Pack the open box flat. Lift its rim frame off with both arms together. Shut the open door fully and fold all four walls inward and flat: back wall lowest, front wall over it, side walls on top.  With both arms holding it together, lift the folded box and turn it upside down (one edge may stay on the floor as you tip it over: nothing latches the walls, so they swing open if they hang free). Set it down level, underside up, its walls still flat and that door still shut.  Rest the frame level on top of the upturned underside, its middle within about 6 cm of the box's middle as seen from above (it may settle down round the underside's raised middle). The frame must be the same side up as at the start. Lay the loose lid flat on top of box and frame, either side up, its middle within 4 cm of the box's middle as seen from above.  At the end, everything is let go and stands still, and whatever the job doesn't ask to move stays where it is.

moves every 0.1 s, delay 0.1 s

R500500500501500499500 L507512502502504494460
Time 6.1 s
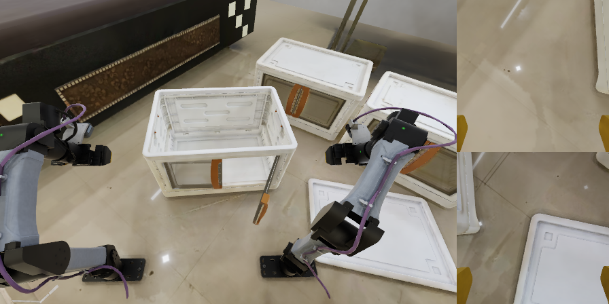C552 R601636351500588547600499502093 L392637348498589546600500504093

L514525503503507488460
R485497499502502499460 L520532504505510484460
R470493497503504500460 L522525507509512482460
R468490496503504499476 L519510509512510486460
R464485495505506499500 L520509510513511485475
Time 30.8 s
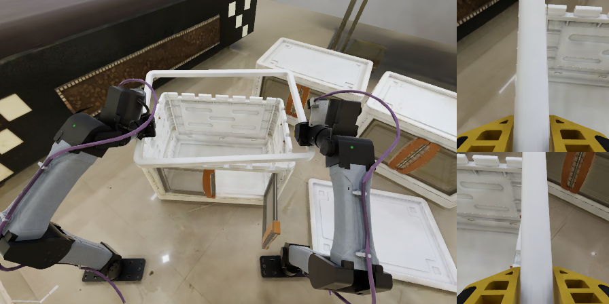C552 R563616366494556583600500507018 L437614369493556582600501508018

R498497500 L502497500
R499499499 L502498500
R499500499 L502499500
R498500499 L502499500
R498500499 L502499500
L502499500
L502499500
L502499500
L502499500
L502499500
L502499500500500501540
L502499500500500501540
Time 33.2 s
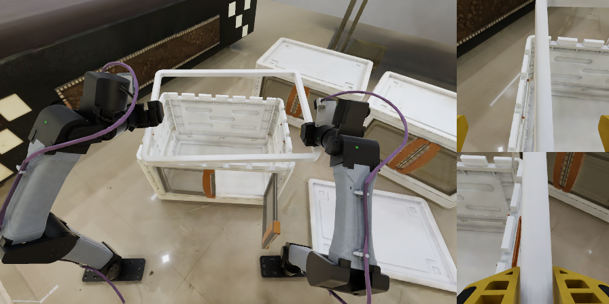C552 R573616363501557582600500499018 L439597365499548588600497503092

R514506481503496506490 L492519506494506519500
R519509477503495508490 L492517509496509520500
R524511475502497508490 L493515509498511520500
R520512476502495509490 L492505509501512518500
R516513476502494509490 L491499509504512516500
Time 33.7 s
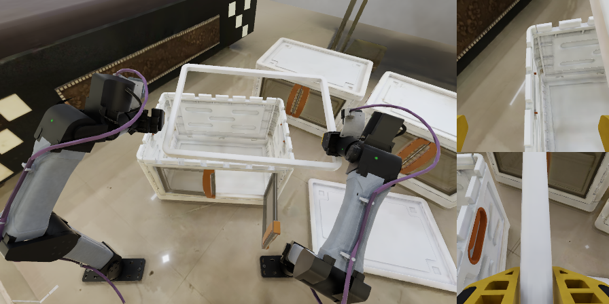C552 R588618356504555584600504492018 L438603366498552585598519491092

R514515475502494510490 L492496509504512514500
R513517475502494510490 L494499510504512514500
R506517482501493510490 L496499510503510511500
R506519482501493511490 L497501510502509510500
R509521481501495512490 L497501510502508509500
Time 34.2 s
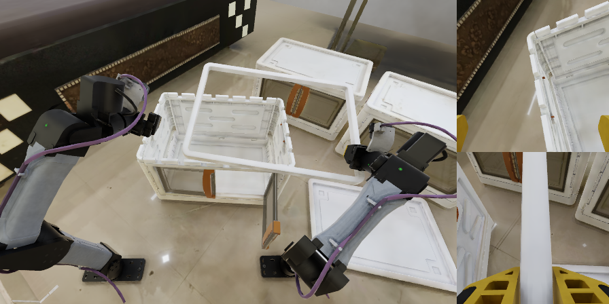C552 R601620346507553584599507488018 L437601367502549587591535479092

R513521476502497513490 L495501509502508510500
R506518483502496512490 L495501508501506507500
R503518484503496512490 L496501508501506507500
R505518482504496513490 L496501508502507507500
R510518477504498513490 L496503509502508509500
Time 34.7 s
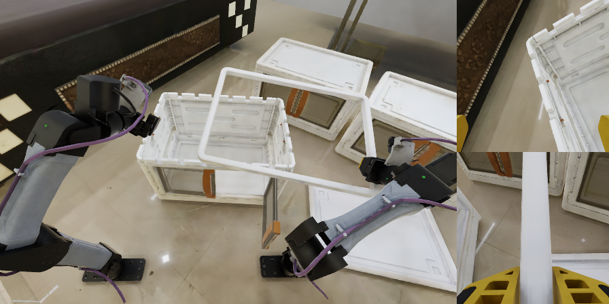C552 R612624337510554584598509482018 L436602369505547588585545471092

R505516483504498513490 L495502508501506507500
R503514485505497513490 L497501510502506507500
R504511484506498512490 L498503511502507507500
R510511480507499512490 L498505513502508508500
R505509486507499512490 L497504511501506506500
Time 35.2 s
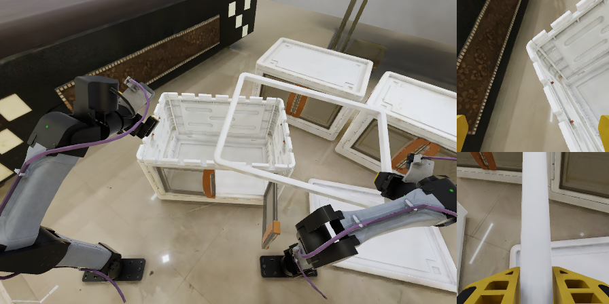C552 R625631327513556582596513475018 L436603371507546588577554466092

R504509488508498511490 L499503512502506506500
R505509488508499511490 L500504514502507507500
R511510484509500512490 L501508516502508508500
R506508488509500512490 L499507514501506506500
R505510490509499512490 L502509517501507507500
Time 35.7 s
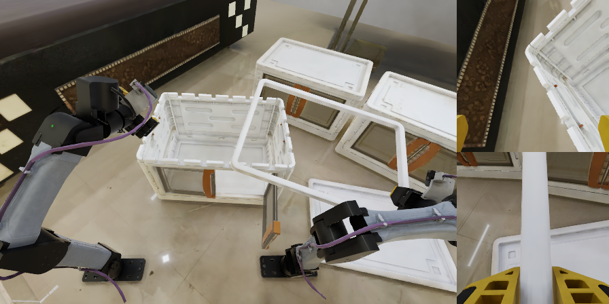C552 R637638318516557581594516470018 L436604374511545589568562460092

R505509490510499512490 L504510520502507507500
R512511486510500512490 L505514524502508508500
R506509490510501513490 L504515522500506506500
R505510492510501513490 L505515524500506506500
R506509492511501512490 L507518527500506507500
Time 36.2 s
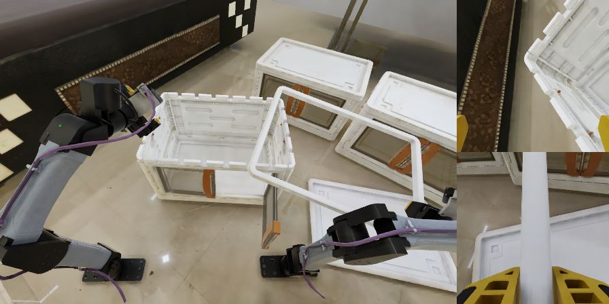C552 R645643311517557580593518467018 L438605377514543589560568458092

R513512488511501512490 L508523531499506508500
R507510492511501513490 L506523527498505507500
R507512492511501513490 L506523527499505506500
R507510493512501513490 L506522527499506506500
R513512489512502513490 L507523530500506507500
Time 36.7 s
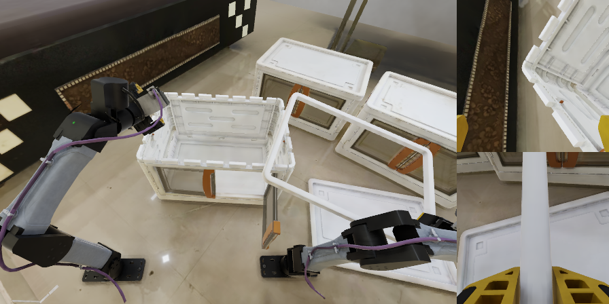C552 R658649304519557580591519464018 L441609383517542589549575455092

R506510493512502513490 L505521527499505506500
R505512493512502514490 L505523527499505506500
R506511493512502513490 L505523527499505507500
R514513490511503512490 L507525530499506507500
R505512494512502513490 L505524526498505506500
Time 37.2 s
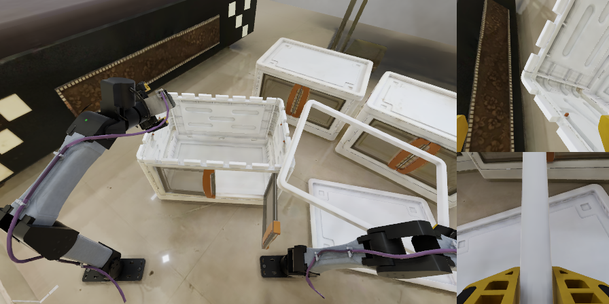C552 R667655297522557579590521461018 L444612388519542589541579454092

R504515494511502513490 L504525527498505506500
R506516493510502512490 L504524527499506507500
R511519490509503512490 L506525530499506507500
R512526487508504512490 L507529533499507508500
R510531486507504512490 L508529533499508509500
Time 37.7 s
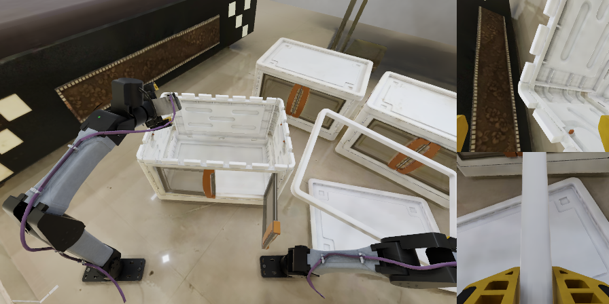C552 R677663290524557578588521457018 L447618395522543587530582452092

R509530488505503511490 L506524531500507508500
R511532487502503508490 L506522532501508508500
R512535487500503506490 L507519533502508508500
R507531490500503506490 L506515531502507507500
R507535489499503505490 L507514533503508507500
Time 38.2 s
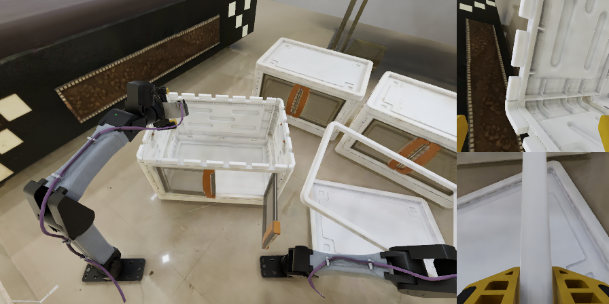C552 R685674284526561575587519454018 L450627403525547585515585449092

R508538488497503503490 L507515535503509508500
R504533492499503504490 L505512530503507506500
R503541492498503505490 L505516532502508507500
R502548492498503506490 L506519533502509509500
R503556491496504505490 L505516532503509508500
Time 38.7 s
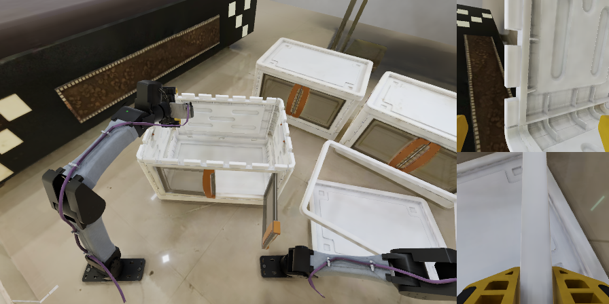C552 R692682279534566567587506451018 L455631411528547584501587451092

R504560491495504505490 L503517526502508507500
R500553494497504505490 L497512516500504502500
R498543498499503505490 L493503511499500498500
R493537502502502505490 L492501511499498497500
R491534505504501506490 L492501511499498497500
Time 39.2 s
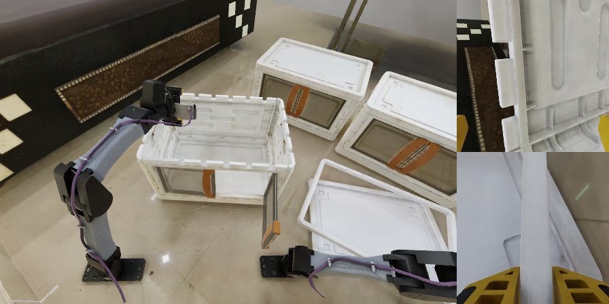C552 R696696275539571558585495448018 L456634414530548583493587452092

R488532507505501507490 L492501510499498497500
R487529508506501508490 L492502511499498497500
R486528509506501508490 L492502511499498497500
R487526508505500507490 L492501510499498497500
R488523507505500506490 L492502511499498497500
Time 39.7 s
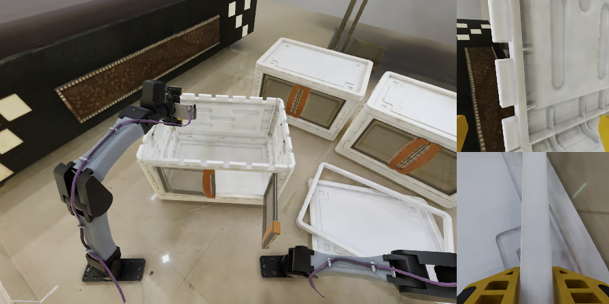C552 R696700275540572557584496446018 L456634414530548583493587452092

R489520506504500505490 L492501511499498497500
R489518506504499505533 L492502511499498497500
R490516507504499505533 L492502511499498497500
R490515506504499505526 L492502511499498497500
R489515507504499505500 L492502511499498497500
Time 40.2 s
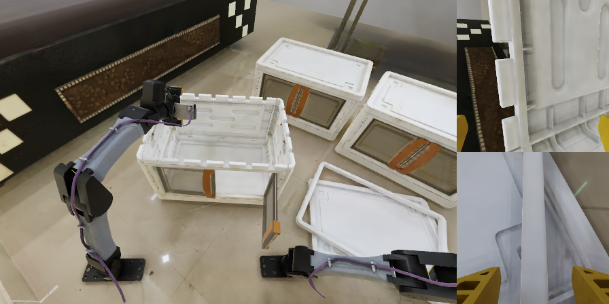C552 R696701275540571557584496446050 L456634414530547583493588452092

R489515507504499506500 L492502511499498497500
R488516507504499506500 L494503510499498497500
R487516506504499506500 L498507507498499498500
R486501506504499506500 L501508504
R484486506504499506500 L503506502
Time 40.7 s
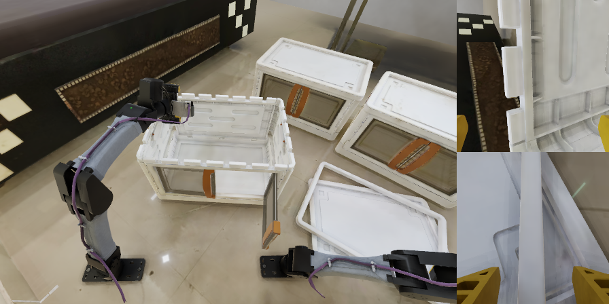C552 R696701274541571557584496446050 L454633416529547584496588452092

R484483507504499507500 L502504501
R481469508504499506500 L502504501
R478457510504499505500 L502505501
R477460509504499505500 L502504501
R470460515504499504500 L502505501
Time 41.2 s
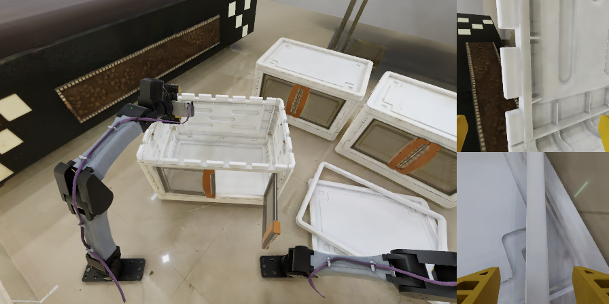C552 R694694275539572557584497446050 L454633416529547584496588452092

R462464521504499504500 L502505501
R453469526504499506500 L502505501
R451474529504499506500 L502505501
R452478532504498505500 L502504501
R451483533504498506500 L502505501
